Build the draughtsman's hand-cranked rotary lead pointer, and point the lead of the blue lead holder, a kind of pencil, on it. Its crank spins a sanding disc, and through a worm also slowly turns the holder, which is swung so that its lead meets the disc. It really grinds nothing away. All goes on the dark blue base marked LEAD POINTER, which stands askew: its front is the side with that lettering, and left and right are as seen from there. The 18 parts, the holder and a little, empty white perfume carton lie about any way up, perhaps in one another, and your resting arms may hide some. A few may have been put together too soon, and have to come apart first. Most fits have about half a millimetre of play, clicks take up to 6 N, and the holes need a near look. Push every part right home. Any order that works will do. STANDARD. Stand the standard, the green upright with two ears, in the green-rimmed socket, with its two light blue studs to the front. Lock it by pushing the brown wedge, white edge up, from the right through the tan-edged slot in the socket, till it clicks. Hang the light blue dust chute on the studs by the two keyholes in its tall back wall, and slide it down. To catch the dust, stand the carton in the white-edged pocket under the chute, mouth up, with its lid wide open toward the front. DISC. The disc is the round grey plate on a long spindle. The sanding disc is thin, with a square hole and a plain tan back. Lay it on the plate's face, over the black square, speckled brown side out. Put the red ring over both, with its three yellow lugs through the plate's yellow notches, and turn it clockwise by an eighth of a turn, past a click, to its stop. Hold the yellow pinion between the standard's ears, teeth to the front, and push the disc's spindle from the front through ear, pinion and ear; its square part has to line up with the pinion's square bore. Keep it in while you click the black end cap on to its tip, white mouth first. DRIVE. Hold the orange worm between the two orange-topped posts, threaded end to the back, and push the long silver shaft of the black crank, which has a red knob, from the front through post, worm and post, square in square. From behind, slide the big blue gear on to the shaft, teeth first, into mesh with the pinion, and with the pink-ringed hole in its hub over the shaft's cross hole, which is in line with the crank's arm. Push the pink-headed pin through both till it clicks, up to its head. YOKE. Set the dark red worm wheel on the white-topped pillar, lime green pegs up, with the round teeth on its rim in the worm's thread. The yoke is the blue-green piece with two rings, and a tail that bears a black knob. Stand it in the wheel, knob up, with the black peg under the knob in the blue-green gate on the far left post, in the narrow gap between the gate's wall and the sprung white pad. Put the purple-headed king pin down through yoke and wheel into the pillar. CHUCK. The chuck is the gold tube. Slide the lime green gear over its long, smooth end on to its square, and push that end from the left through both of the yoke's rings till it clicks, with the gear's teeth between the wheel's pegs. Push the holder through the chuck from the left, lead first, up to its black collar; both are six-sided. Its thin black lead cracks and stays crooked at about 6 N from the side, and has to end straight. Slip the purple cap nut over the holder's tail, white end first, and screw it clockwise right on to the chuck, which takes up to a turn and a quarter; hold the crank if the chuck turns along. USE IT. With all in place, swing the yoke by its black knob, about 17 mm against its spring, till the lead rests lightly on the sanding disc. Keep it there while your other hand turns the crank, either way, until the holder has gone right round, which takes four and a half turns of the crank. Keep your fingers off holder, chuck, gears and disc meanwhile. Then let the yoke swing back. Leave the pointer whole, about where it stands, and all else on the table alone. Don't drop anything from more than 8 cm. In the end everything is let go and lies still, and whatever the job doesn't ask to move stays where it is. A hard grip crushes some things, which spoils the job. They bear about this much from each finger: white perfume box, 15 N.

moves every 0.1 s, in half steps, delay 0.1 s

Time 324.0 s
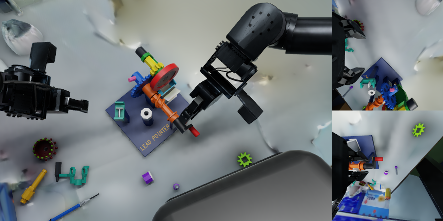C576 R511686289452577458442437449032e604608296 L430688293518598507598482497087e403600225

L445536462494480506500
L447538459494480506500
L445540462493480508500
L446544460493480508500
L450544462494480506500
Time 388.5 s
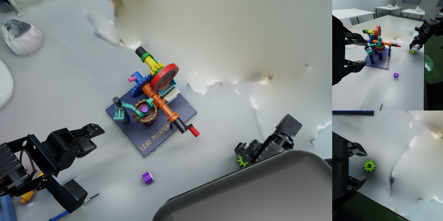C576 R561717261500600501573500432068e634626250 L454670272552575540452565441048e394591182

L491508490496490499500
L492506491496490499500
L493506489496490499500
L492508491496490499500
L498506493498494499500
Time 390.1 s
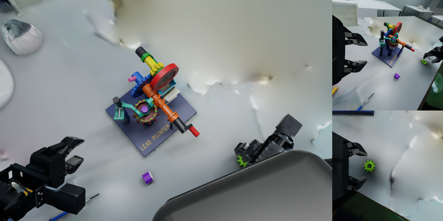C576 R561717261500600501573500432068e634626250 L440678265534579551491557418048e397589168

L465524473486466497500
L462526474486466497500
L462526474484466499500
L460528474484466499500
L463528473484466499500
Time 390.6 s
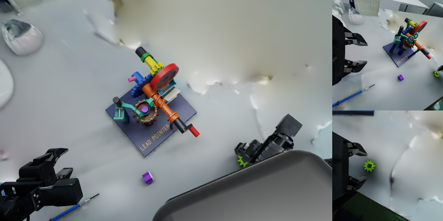C576 R561717261500600501573500432068e634626250 L430684258519585548520545413048e398588165

L458530473483466501500
L458530475483468501500
L457532477483470501500
L453536478483468501500
L451538477481468500500
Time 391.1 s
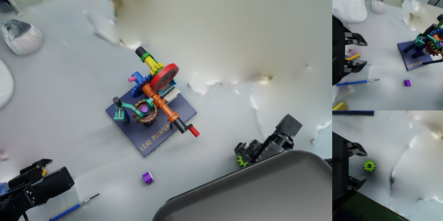C576 R561717261500600501573500432068e634626250 L419692252507592539544532416048e397589166

L447538476478470501500
L444538477478470501500
L444538477480470502500
L465522492489484502500
L465522490487484502500
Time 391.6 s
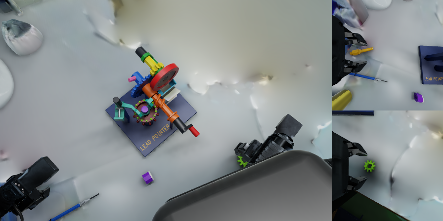C576 R561717261500600501573500432068e634626250 L407702244499598522566517427048e395591173

L456534481481474500500
L463522490489482502500
L469520492489486501500
L469526485485482499500
L462526487485482501500
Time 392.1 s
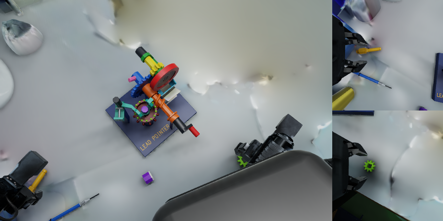C576 R561717261500600501573500432068e634626250 L397709239496600507579507439048e394593180

L479514495491492501500
L483512494494494500500
L484514492492492499500
L483514494492490499500
L489510496494492500500e501514509
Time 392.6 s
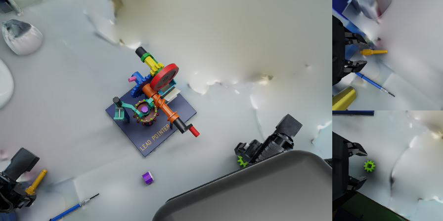C576 R561717261500600501573500432068e634626250 L392713237496600499584503445048e394595185

L489508496496494501500e502512505
L493508496496496499500
L493508496496496499500
L492508497496496499500
L492508497496496499500
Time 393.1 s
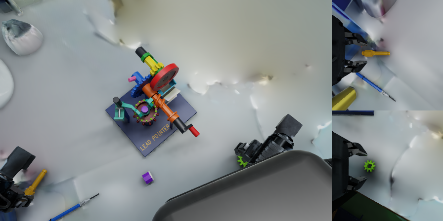C576 R561717261500600501573500432068e634626250 L390714236496600496586501449048e394597187

L496506501
L500502500
hold
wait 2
L502506501
L502510501
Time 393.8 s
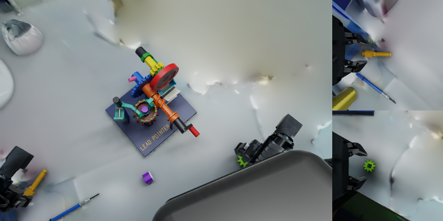C576 R561717261500600501573500432068e634626250 L389715235497600494587500450048e394598188

L500512500
L498512499
L499512497
L499508497
L500510500
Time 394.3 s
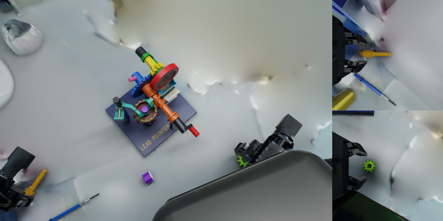C576 R561717261500600501573500432068e634626250 L389718235497600494587500450048e394599189

L500512500
L500512500
L499512497
L500512500
L501508498
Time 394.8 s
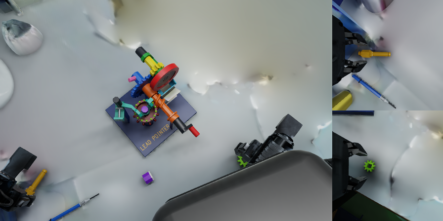C576 R561717261500600501573500432068e634626250 L389720235497600494587500450048e395600190

L500508500
L498512499
L499514497
L499514497
L500512500
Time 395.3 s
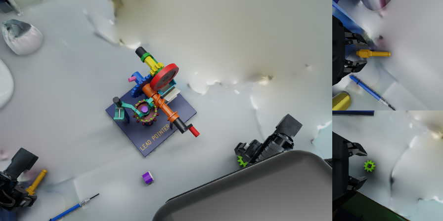C576 R561717261500600501573500432068e634626250 L389722235497600494587500450048e395601191

L500512500
L501512498
L499512497
L498512499
L498512499
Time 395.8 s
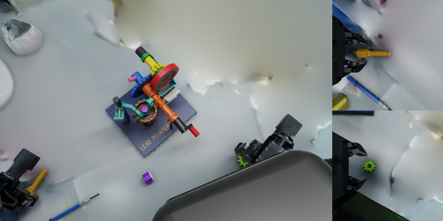C576 R561717261500600501573500432068e634626250 L389725235497600494587500450048e395602192

L501508498
L501504498
hold
hold
L500502500500500500460
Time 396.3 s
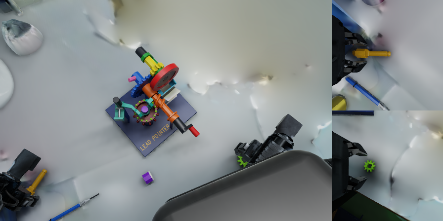C576 R561717261500600501573500432068e634626250 L389726235497600494587500450048e395603193

L500500500500500500460
L500500500500500500469
L500500500500500500480
L500500500500500500480
L500500500500500500480
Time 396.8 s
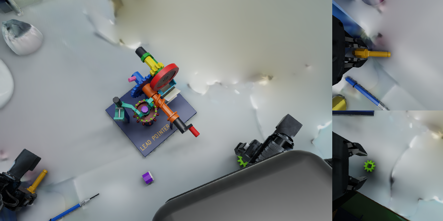C576 R561717261500600501573500432068e633626250 L389726235497600494587500450027e395603193

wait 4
R500504500
R500508500
R500512500
R500512500
R500508500
R499508502
R499510502
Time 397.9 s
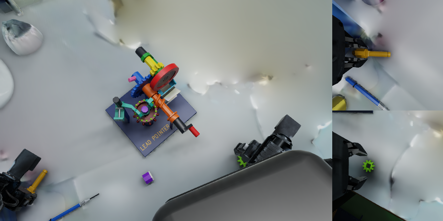C576 R561719261501600501573500432068e633627249 L389726235497600494587500450027e395603193

R499512502
R499512502499500502500
R499512502
R501510504
R499510502
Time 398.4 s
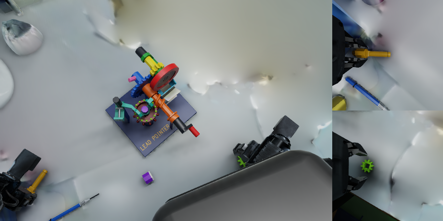C576 R561722261500600500573501432068e633627249 L389726235497600494587500450027e395603193

R499510502
R499512502
R499512502
R499512502
R500512500
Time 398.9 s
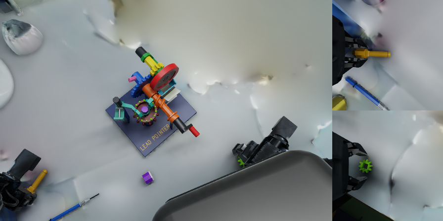C576 R561724262500600501573501432068e632629249 L389726235497600494587500450027e395603193

R500510500
R498510499
R499508502
hold
hold
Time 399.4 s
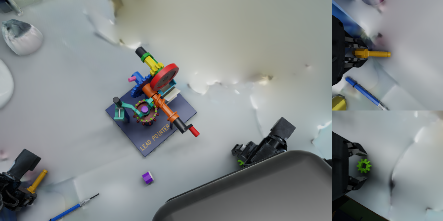C576 R561726262500600501573501432068e631629248 L389726235497600494587500450027e395603193

hold
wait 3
R500500500500500500460
R500500500500500500460
R500500500500500500466
R500500500500500500477
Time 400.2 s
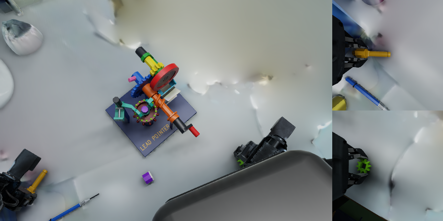C576 R561727262500600501573501432047e631629249 L389726235497600494587500450027e395603192

R500500500500500500477
R500500500500500500477
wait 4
R500478500 L501478503
R497458501 L503458503
R485432520504498506490 L529442527511506498490
R468414538508494513490 L558436547523510495490
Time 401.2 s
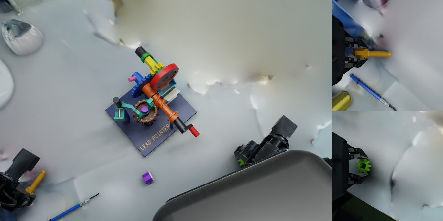C576 R559719262498600501574502432047e633626250 L391720236497600496586500449027e395600190

R461408552511494517490 L574436557525512494490
R459410553511492518490 L574440555523514495490
R463422547509492516490 L567448550521512494490
R468432544510494514490e509478510 L557456543518510496490
R470440538508496513490e506484506 L548460538518508498490
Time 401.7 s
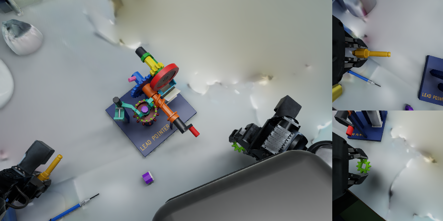C576 R550700273484598508576517437047e636619255 L408708247502599514581507441027e394595184

R472444533507496511490 L552460539518510496490
R471442535507494511490 L552460541516510495490
R471440536506494513490 L550462540516508495490
R471438541511494512490 L550462540518510496490
R470438538511494512490 L552462541518510496490
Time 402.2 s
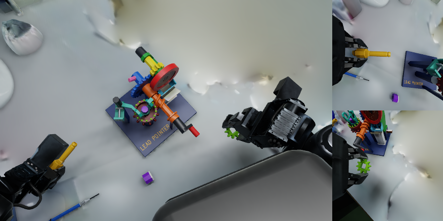C576 R542686281473596511576528442047e637615259 L421699257507596528576513436027e394594183

R469440536508494513490 L550462540518510496490
R470438538508496513490 L552460541518510496490
R471438541509496511490 L553460541518510496490
R469438540509494511490 L553462543518510496490
R469438540511494512490 L553464543520512496490
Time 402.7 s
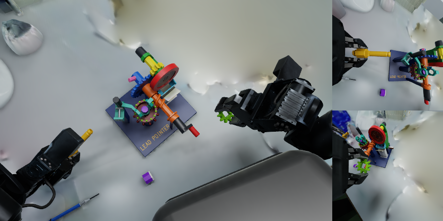C576 R535672289462591515575540447047e637611262 L433690267513590542571521433027e394594184

R469436540511494512490e496502505 L553462541520512496490
R471438536508494513490e494508504 L552462539518512496490
R471440536508496513490 L551462543521512494490
R471440536508496513490 L552462545521512494490e502516513
R469440536508496513490 L552464541518510496490
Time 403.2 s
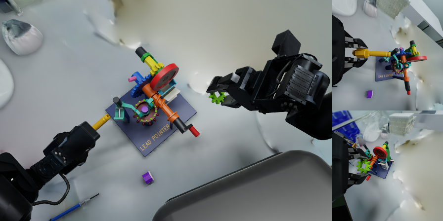C576 R527657297451586518573551454047e636611265 L446681277521581555565530430027e394595187

R469438540509496511490 L555466538519510494490
R468438538508496513490 L556464540521512494490
R467436540510496514490 L552466541520512496490
R470438538508496513490 L553464541521512494490
R468438538508496513490 L552464541521512494490
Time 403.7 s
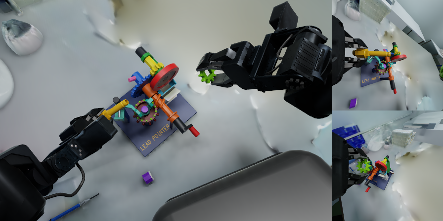C576 R518641306440578520568562461047e631615270 L461671289532567567559541431027e395599193

R468438538508496513490e468530521 L547468541518512496490
R462456536507496511490e459538522 L547468543518512496490
R456472536507496511490 L548464546521512494490
R456480531505496510490 L548466544521510494490
R475488519502498505490 L547468543520510496490
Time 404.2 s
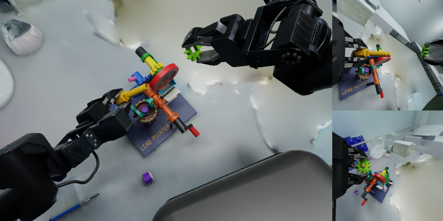C576 R510632314433571522564570467047e624621274 L472664298541555573554550433027e396602200

R491494508 L548466544520510496490
L546466545518510496490
L546468545516510495490e516526533
L545468549518510496490e517528536
L542472544516508495490
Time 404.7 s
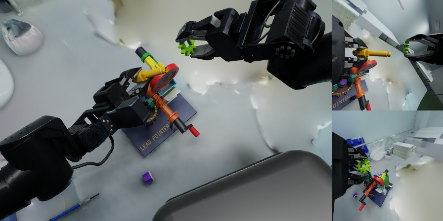C576 R508631315432570522563571468047e621622276 L484656310549540577550559437027e399607209

L526482528510506497490
L516486527505502498490
L512488532504502499490
L514486532
L510488527
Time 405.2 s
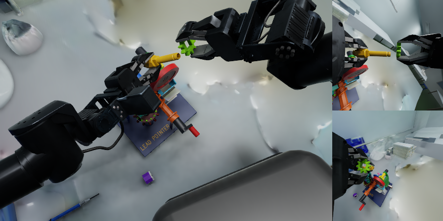C576 R508631315432570522563571468047e621622276 L490652317553534578549562439027e402610216

L507490522
L504492518503500499490
L504492514
L504494512502502501490
L504494512
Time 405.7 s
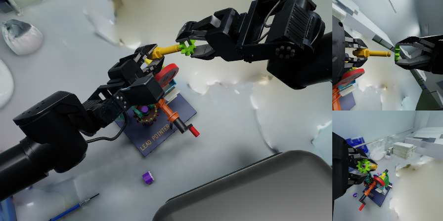C576 R508631315432570522563571468047e621622276 L492651321554533578549563439027e404610220

L504492512504500499490
L504492512
L504494508
L501496504
L499496502
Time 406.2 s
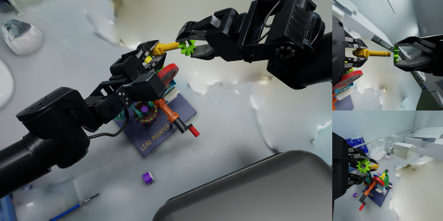C576 R508631315432570522563571468047e621622276 L493650323554532578549564440027e405611221

L499496502
L499496502
L499496502
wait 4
R499502502
R498504506499496497490
R496506505
R494506504
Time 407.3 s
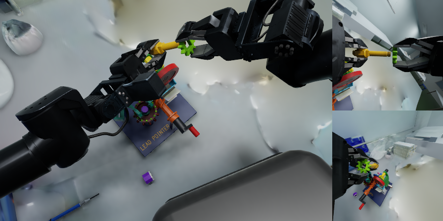C576 R508632316433571521564570469047e620622276 L493650324554531578549564441027e405611221

R493508502
R495504502
R493504502
R493506502
R491508501
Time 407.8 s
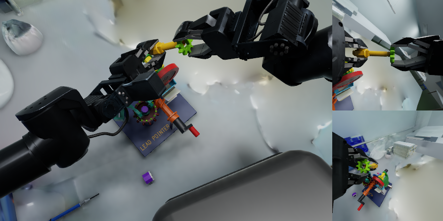C576 R506633317433571521564570469047e619623277 L492650324553532578549564441027e405611221

R494506500 L504498499
R494508500 L507496498
R492510499 L508496496
R490512499 L510494497
R500500500 L512492496
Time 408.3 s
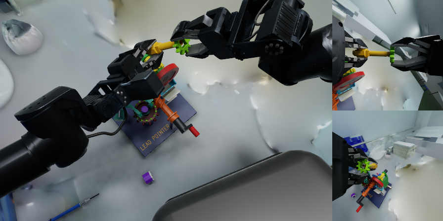C576 R505634318433571521564570469047e618624277 L491651324552533579549564441027e405611221

R500500500500500500490 L515490494
L515490494
L514492496
L514492496
L514492496
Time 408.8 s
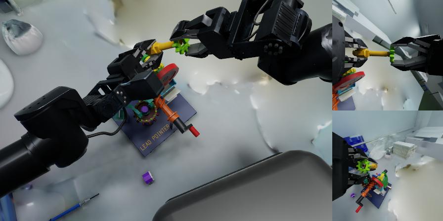C576 R505634318433571522564570469047e618624278 L491651324552533579549564441027e405611221

L509494499
R500502500 L504496499501502498490
R500502500 L504496499
R500502500497500501490 L504496499
R502504501 L504496499
R504504499497498501490 L504496499
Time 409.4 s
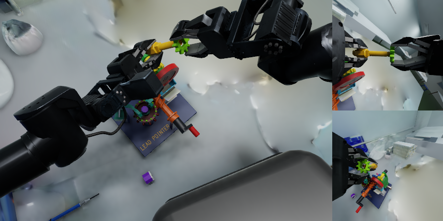C576 R505634318432571521564570469047e618624278 L491651325553533578549564441027e405611221

R505506498 L505494498
R503506499 L504496499
R501504496497500501490 L504496499
R501504498 L504496499
R501502498497498501490 L504496499
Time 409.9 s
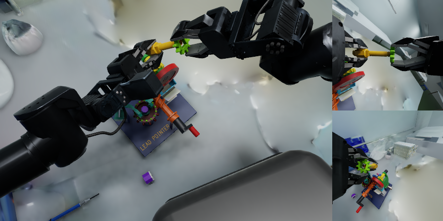C576 R505634318432570520563571469047e618624277 L491651324553533578549563440027e405611221

R500502500 L504496499
L504496499
R502504501496498501490 L504496499
R502506501 L504496499
R502504501 L504496499
